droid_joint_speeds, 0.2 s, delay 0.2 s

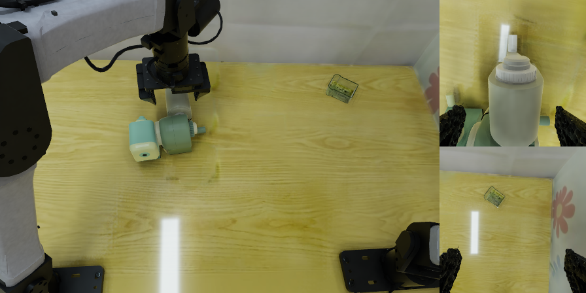R joints -14 77 99 -85 -5 -13, 275 -360 304, 47 -1 -88, -1 -100 1, 94. L joints -36 119 99 -67 -5 -43, 342 83 76, 9 5 -99, 12 -99 -4, 82. Camera -40 31 590, 46 -6 -89, -6 -100 3

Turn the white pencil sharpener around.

[0.00, 0.00, 0.00, 0.00, 0.00, 0.00, 0.00, -0.01, 0.03, -0.02, 0.01, -0.01, -0.01, 0.26]
